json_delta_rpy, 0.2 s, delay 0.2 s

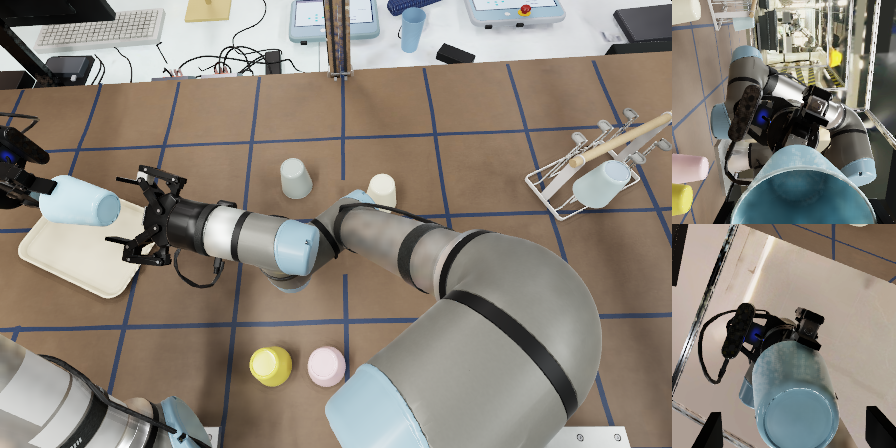R 445 346 307, 26 97 0, -87 24 -42, 88. L 460 414 307, -26 -97 0, -1 0 100, 77. Camera 181 -22 795, 42 4 -91, -2 -100 -5

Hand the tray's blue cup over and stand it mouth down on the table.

{"right": {"position": {"x": 1.5, "y": 4.9, "z": 0.2}, "grip": 0.95}, "left": {"position": {"x": -1.1, "y": -2.3, "z": -0.1}, "grip": 0.43}}
